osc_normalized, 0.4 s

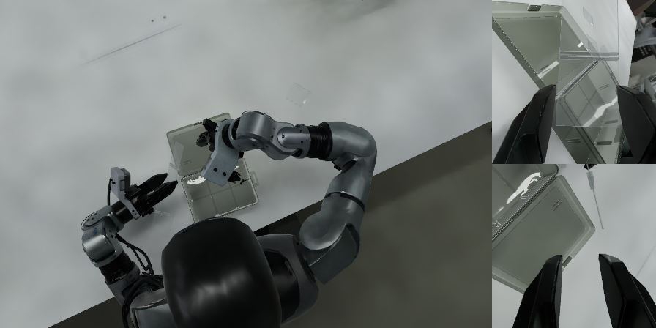R 258 -20 159, 21 52 -83, 63 58 52, 26. L 228 91 92, 24 -93 -29, -57 -37 73, 46. Camera 117 -45 864, 10 -5 -99, -39 -92 1

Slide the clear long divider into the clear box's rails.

[-0.014, 0.083, -0.003, -0.084, -0.076, 0.157, 0.37, 0.007, -0.063, 0.030, -0.090, 0.040, -0.024, 0.14]
